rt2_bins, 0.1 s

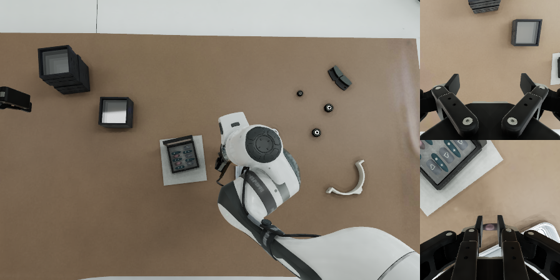R 519 -58 52, 7 15 -99, 88 -48 -1, 21. L 581 421 315, 3 -1 -100, 0 -100 1, 88. Camera 427 7 886, 15 -3 -99, 0 -100 3

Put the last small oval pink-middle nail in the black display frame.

0 126 137 128 131 126 115 254 128 128 128 128 128 128 0
